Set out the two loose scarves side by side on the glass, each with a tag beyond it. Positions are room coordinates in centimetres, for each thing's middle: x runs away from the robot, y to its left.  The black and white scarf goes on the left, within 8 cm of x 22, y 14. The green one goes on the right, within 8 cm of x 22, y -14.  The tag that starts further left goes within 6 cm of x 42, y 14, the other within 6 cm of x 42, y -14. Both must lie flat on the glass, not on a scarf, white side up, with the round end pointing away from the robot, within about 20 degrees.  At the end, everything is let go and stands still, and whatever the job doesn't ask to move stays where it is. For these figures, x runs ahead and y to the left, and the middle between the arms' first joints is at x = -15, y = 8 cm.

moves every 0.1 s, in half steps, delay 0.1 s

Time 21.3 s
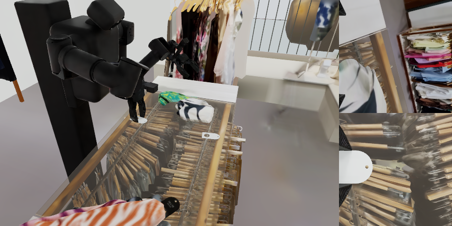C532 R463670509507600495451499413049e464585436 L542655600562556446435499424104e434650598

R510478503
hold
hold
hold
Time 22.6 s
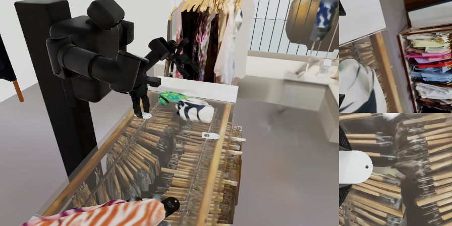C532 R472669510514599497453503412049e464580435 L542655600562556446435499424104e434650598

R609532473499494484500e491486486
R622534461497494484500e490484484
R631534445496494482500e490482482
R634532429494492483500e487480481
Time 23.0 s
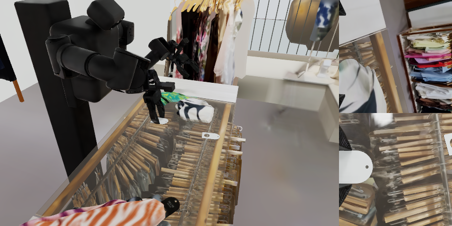C532 R496676505526597498459509409049e462577432 L542655600562556446435499424104e434650598

R629530408493492485500e485480480
R626526392492494488500e485478480
R616522376491494492500e485480480
R602514366492494494500e483480480
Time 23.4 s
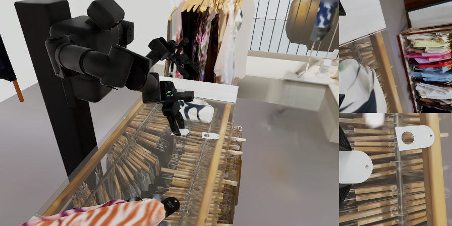C532 R517681489533594496466508406049e459574428 L542655600562556446435499424104e434650598

R588508354492496496500e482480479
R567502350492496501500e483480480
R550496350492498503500e483482482
R536490357494502502500e484484484
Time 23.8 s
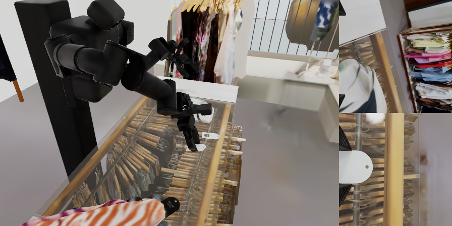C532 R533683462534594494471504404049e456570425 L542655600562556446435499424104e434650598

R523488368495502504500e485486486
R512486386496502506500e488490489
R505486408497504505500e490492491
R500490432e491494492
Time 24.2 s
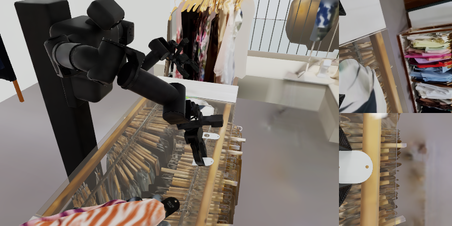C532 R537681439530595492471501404049e454567422 L542655600562556446435499424104e434650598

R498494456e494496496
R497498480e497498499
R499500492
hold
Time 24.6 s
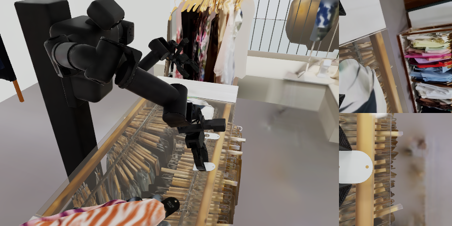C532 R537679432530595491470501405049e452566421 L542655600562556446435499424104e434650598

hold
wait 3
R497512499
R497524499499500503500
R496524501
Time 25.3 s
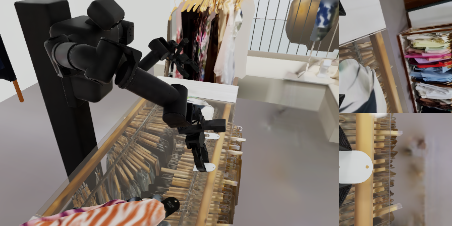C532 R537680431530595491470500405049e453567421 L542655600562556446435499424104e434650598

R496526501
R496528499
R496524499
R496516501
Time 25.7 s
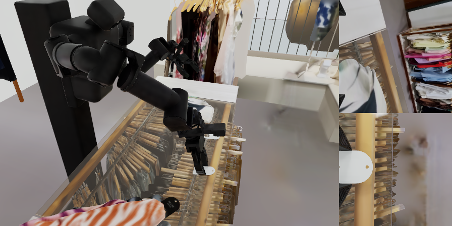C532 R536685431529595491470500405049e454569422 L542655600562556446435499424104e434650598

R500512500
R500510500500500500515
R498506501500500500515
R498504501500500500512
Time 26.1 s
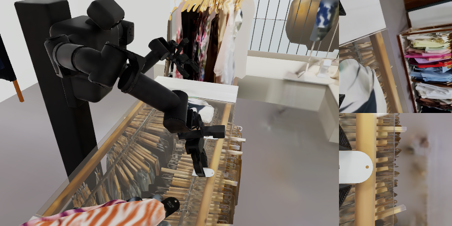C532 R537686431529595491470500405058e454570423 L542655600562556446435499424104e434650598

R498502501500500500505
hold
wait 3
R500480500
R500458500
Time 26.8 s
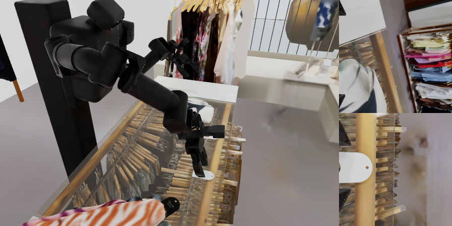C532 R536686431528595491470499405063e454569422 L542655600562556446435499424104e434650598

R504426499500500500540
R506408500499500498540
R511400501499500498531
R510400503501500497513
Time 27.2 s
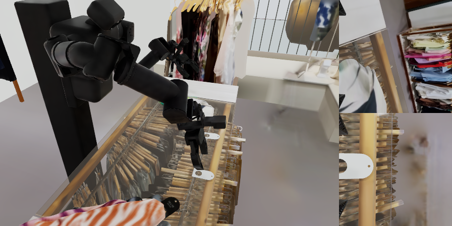C532 R535673431528596490470499405095e451563421 L542655600562556446435499424104e434650598

R511400501
R506402500
R507438502
R507474502
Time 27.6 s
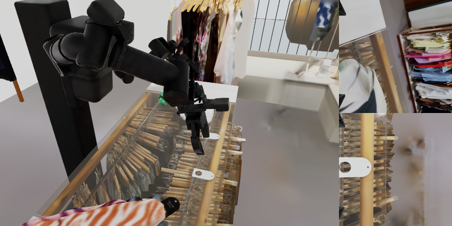C532 R537655431529595491470500405103e448554420 L542655600562556446435499424104e434650598

R500496500
hold
hold
hold
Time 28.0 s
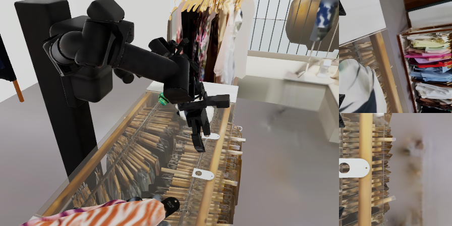C532 R536654431529595491470500405103e447553420 L542655600562556446435499424104e434650599

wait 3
L501500502502502499500e499498504
L502498506512508498500e497494522
L502498512524514496500e494488544
L501496515534524495500e492480564
L499498515542532494500e492470583
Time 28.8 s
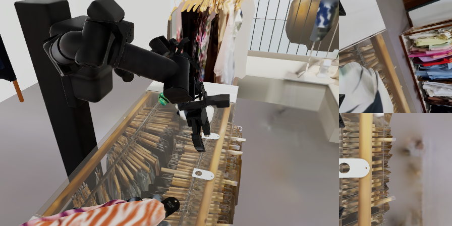C532 R536654431529595491470500405103e447553420 L542654602559562448428512432104e434647607

L500500513549540494500e493458597
L495506504553548495500e496444607
L490512495556556496500e499432610
L480522486556562498500e507418607
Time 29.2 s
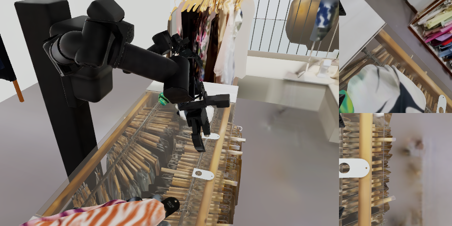C532 R536654431529595491470500405103e447553420 L543653602549574454414533462104e433640623

L469530477555566500500e514406603
L456540471553572505500e524398595
L442550467547574509500e537392583
L430556469541574514500e544390567
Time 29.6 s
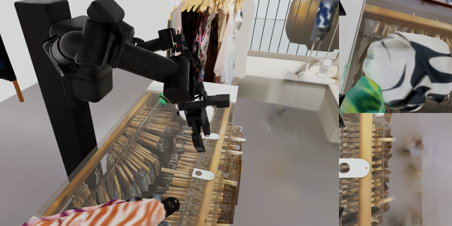C532 R536654431529595491470500405103e447553420 L535660595527590467411537527104e438619643

L415560474536574519500e552392552
L409558482530570521500e559398537
L407554487525564523500e559408524
L408548495520558523500e559420512
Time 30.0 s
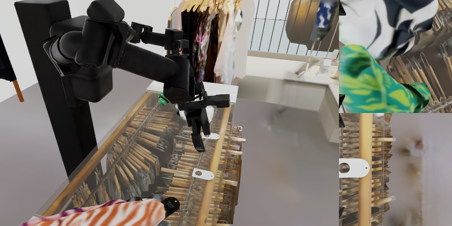C532 R536654431529595491470500405103e447553420 L520669590504597477430519569104e447602651

L416538501516550522500e554434503
L425530504513540521500e546448499
L445520506510528516500e535462497
L468512505505516509500e520478497
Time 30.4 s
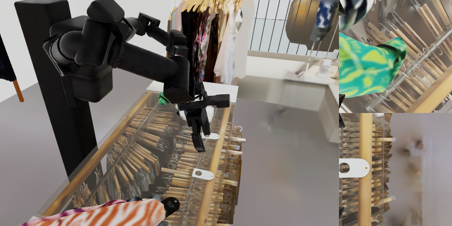C532 R536654431529595491470500405103e447553420 L503676589483598490456502590104e457590652

L486506503501506504500e508490499
L494502502
hold
hold
